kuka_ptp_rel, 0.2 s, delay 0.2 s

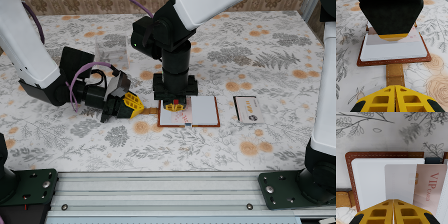R joints 48 110 69 -46 1 52, 212 -38 20, 2 2 -100, -1 -100 -2, 0. L joints -28 114 25 43 59 45, 216 54 13, -3 -93 -37, -100 5 -4, 0. Camera -161 -33 457, 63 2 -77, 0 -100 -2

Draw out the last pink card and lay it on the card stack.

R: PTP_REL {A1 -0.29, A2 -0.38, A3 0.33, A4 -1.43, A5 0.29, A6 -12.00}
R: GRIP(79.6)
L: PTP_REL {A1 -0.19, A2 0.06, A3 -0.02, A4 0.31, A5 -0.13, A6 -0.27}
